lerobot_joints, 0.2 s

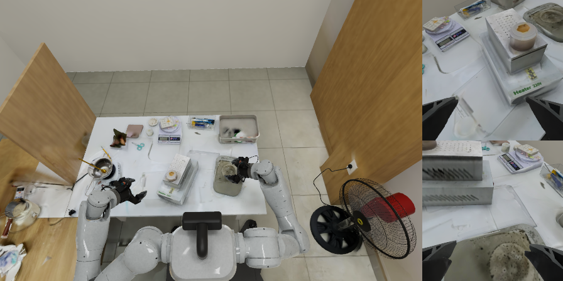R joints -81 -51 88 -120 0 49 68, 415 -123 165, 39 65 -65, 89 -46 7, 79. L joints 140 -42 -154 -132 -26 45 -62, 308 331 212, 59 -39 -71, -65 -75 -12, 79. Camera -128 -46 1293, 54 2 -84, 0 -100 -2
{"right_j1.pos": -81.2, "right_j2.pos": -51.4, "right_j3.pos": 88.1, "right_j4.pos": -119.5, "right_j5.pos": 0.3, "right_j6.pos": 49.1, "right_j7.pos": 68.5, "right_grip.pos": 100, "left_j1.pos": 140.0, "left_j2.pos": -42.3, "left_j3.pos": -153.9, "left_j4.pos": -131.5, "left_j5.pos": -26.3, "left_j6.pos": 44.9, "left_j7.pos": -62.4, "left_grip.pos": 100}

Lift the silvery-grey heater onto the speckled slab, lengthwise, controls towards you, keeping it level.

{"right_j1.pos": -65.3, "right_j2.pos": -52.4, "right_j3.pos": 74.6, "right_j4.pos": -110.1, "right_j5.pos": -1.2, "right_j6.pos": 44.0, "right_j7.pos": 74.3, "right_grip.pos": 100, "left_j1.pos": 139.0, "left_j2.pos": -36.0, "left_j3.pos": -149.5, "left_j4.pos": -131.3, "left_j5.pos": -26.1, "left_j6.pos": 45.6, "left_j7.pos": -60.5, "left_grip.pos": 100}
